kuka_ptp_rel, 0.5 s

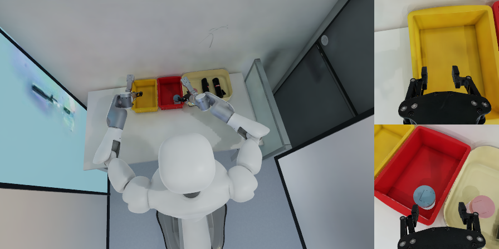R joints 73 29 -77 -81 90 41 -25, 616 -23 146, 63 38 -68, 52 -85 0, 67. L joints -67 36 58 -62 -79 53 20, 683 295 123, 65 -6 -76, -8 -100 1, 40. Camera -38 6 1242, 37 -3 -93, -10 -99 -1

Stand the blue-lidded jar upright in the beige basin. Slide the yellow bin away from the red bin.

R: PTP_REL {A1 0.18, A2 -2.04, A3 -0.98, A4 1.02, A5 -1.63, A6 -0.74, A7 2.09}
R: GRIP(68.2)
L: PTP_REL {A1 -2.46, A2 1.71, A3 3.86, A4 2.25, A5 -2.18, A6 -1.28, A7 -1.44}
L: GRIP(38.9)
